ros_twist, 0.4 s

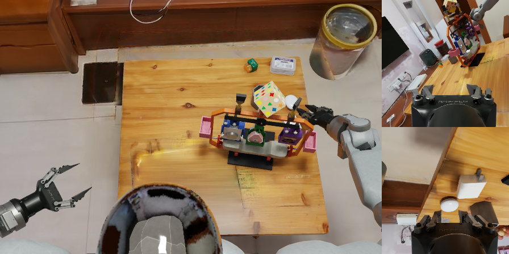R 623 -417 53, 69 34 -64, -37 93 9, 35. L 307 260 244, 60 -74 -31, -77 -43 -48, 72. Camera -64 -32 1318, 44 0 -90, 0 -100 0

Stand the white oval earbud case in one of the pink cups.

right_twist: {linear: {x: 0.038, y: 0.024, z: -0.046}, angular: {x: -0.01, y: 0.00, z: -0.03}}
right_gripper: {position: 0.063}
left_twist: {linear: {x: 0.000, y: 0.000, z: 0.000}, angular: {x: 0.00, y: 0.00, z: 0.00}}
left_gripper: {position: 0.073}
